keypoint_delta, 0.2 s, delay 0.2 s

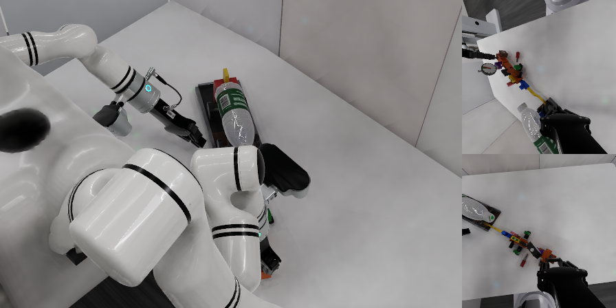R 51 940 582, 14 97 18, 66 4 -75, 32. L -63 966 878, 66 74 -8, -58 58 57, 0. Camera 1012, 0 75 66, 100 0 0

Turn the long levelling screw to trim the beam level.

R499500500524502476481499522 L500500500
